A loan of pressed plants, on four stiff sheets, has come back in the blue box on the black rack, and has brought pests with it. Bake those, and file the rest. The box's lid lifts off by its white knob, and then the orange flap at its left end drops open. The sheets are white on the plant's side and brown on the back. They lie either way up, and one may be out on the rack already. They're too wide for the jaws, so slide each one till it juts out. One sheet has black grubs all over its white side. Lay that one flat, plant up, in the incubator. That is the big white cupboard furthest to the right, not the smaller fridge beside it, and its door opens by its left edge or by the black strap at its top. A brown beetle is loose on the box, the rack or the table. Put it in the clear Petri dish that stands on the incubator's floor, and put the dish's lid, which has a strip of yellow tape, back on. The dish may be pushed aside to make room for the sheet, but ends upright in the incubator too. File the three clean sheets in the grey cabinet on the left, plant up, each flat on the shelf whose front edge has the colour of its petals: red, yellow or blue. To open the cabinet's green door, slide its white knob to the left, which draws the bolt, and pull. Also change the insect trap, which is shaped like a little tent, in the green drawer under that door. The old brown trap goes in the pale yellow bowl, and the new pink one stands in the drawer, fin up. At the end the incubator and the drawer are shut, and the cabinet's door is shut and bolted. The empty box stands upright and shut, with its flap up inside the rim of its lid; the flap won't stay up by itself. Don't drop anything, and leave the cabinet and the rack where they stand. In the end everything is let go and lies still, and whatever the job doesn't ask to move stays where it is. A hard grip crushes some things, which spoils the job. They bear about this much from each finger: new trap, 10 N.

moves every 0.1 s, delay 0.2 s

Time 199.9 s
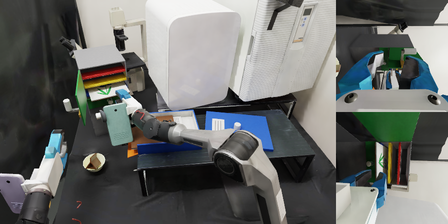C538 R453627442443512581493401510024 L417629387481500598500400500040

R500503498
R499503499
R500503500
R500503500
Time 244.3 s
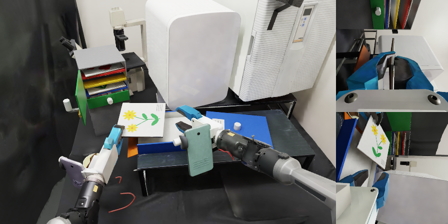C538 R510621405434514574491401510043 L462632404516485598492401486005

R494481474505478504500 L516455510505526492496
R493487481504487502500 L516458509502528495496
R495490488503494500500 L517461508498529501496
R497491493503497499500 L518464507495529507496
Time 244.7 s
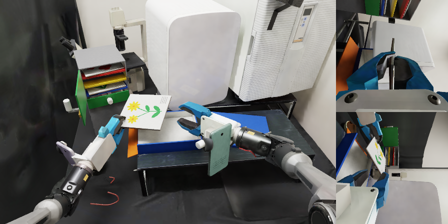C538 R510615398419504558498400504043 L464624410537483591481402490005

R499492495503498499500 L517468506493527516496
R498491495503498499500 L516473505491525523496
R498492496503498500500 L513482501493517516496
R499494497 L510490496495510506496
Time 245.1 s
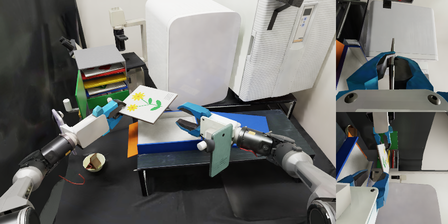C538 R510614398418504557498400504043 L466615415562498578497400500005

R499496498 L509495495497505499496
R500498499 L507494497499503497496
L505490499501502497496
L505488499501502496496
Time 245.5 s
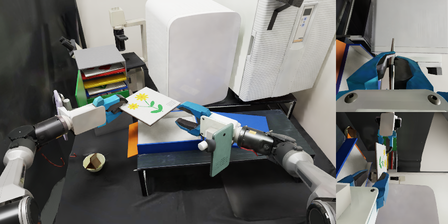C538 R509613397417503556498400503043 L467616415567508574506400505005

L504489499501502497496
L504491499501501497496
L502494499
L501497500
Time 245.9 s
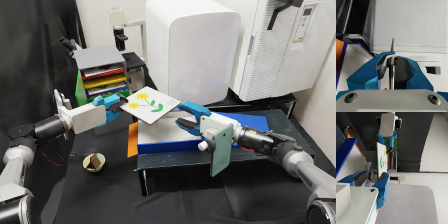C538 R509613397417503556498400502043 L468614415568506573503400505005

hold
hold
hold
R492496507499499499500
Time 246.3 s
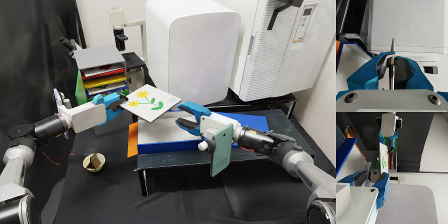C538 R509613397417503556498400502043 L468613415568505573502400504005

R485493515498498498500
R481494520497499498500
R482500521496500499500
R483506520496501499500
R484506519497501500500
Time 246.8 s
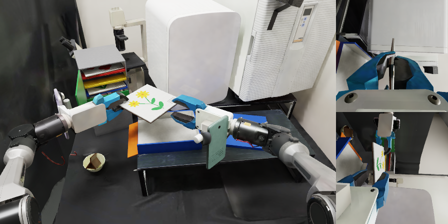C538 R504609401416504553496400501043 L468613415568505573502400504005

R490504515
R496503510
R499503506
R500503505
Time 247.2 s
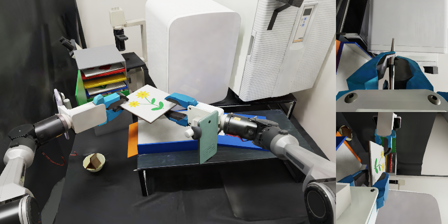C538 R500610404415505553496400503043 L468613415568505573502400505005

R501503506
R501504506
R500503505
R500502503
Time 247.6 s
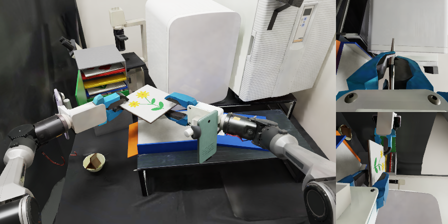C538 R500610405416505554496400503043 L468613415568505573502400504005

hold
hold
hold
R500500499500500500460
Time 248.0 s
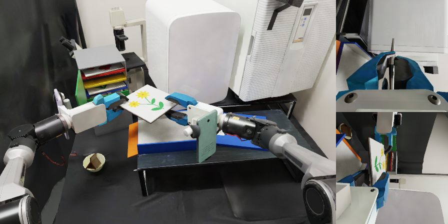C538 R500611406416506554496400504043 L468613415568505573502400504005

R500500499500500500460
R500500500500500500472
R500499499500500500492
R500499499500500500494
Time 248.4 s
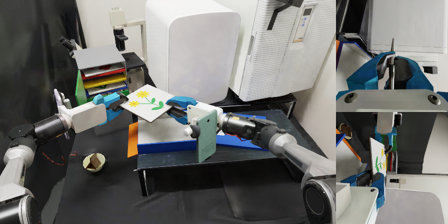C538 R500611406416506554496400504007 L468612415568504573501400505005

R500499499500500500494
R500499499500500500494
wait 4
L500501500500500501536
R500498499 L500502500500500501536
R500498499 L488502487500494501525
R499497498 L475501475500489501506
